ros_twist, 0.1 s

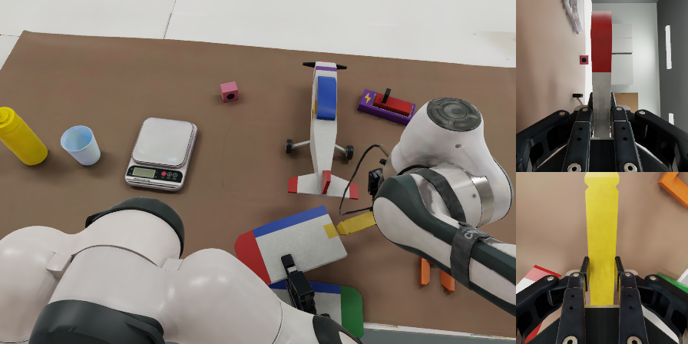R 335 -233 119, 0 -1 -100, -91 -43 0, 30. L 216 -45 110, 91 41 0, 0 -1 100, 17. Camera -4 8 856, 49 3 -87, 9 -100 2

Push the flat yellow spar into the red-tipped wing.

right_twist: {linear: {x: 0.000, y: 0.000, z: 0.000}, angular: {x: 0.00, y: 0.00, z: 0.00}}
right_gripper: {position: 0.000}
left_twist: {linear: {x: 0.000, y: 0.000, z: 0.000}, angular: {x: 0.00, y: 0.00, z: 0.00}}
left_gripper: {position: 0.000}
